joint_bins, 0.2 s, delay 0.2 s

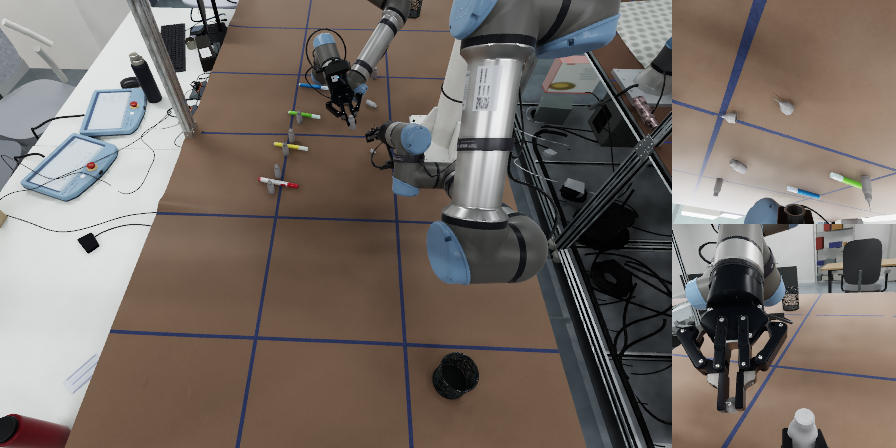R joints 31 -38 51 13 137 10, 366 88 154, -34 84 -43, 94 31 -13, 20. L joints -12 -95 -105 -168 -85 -201, 280 127 150, 28 -76 -58, 92 39 -7, 15. Camera 383 1114 1006, 2 -57 -82, -100 -3 0

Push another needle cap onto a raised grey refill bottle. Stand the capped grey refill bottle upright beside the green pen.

128 128 129 127 128 127 0 126 124 136 113 128 134 0
